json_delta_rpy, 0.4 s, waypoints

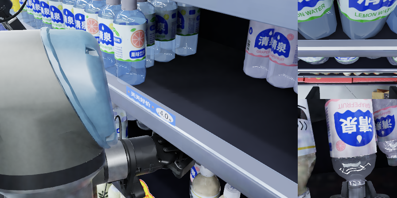R 531 -169 182, 96 -26 -8, 27 95 14, 24. L 368 368 298, 46 1 -89, 0 -100 0, 88. Camera 99 -544 595, 54 69 -47, 79 -61 0

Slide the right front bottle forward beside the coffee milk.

{"right": {"position": {"x": -10.3, "y": -5.5, "z": -5.8}, "rotation": {"roll": 0.4, "pitch": -0.1, "yaw": 0.3}, "grip": 0.00}}
